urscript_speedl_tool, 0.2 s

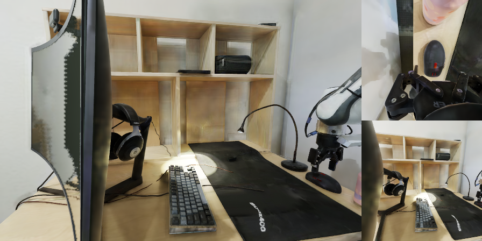R 599 321 624, 1 100 2, -98 1 -22, 88. Camera 375, 0 16 99, 100 0 0

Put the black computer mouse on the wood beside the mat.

speedl(in_tool([0.024, 0.061, -0.187, 0.00, 0.00, 0.00]), a=5)
rq_move(1)
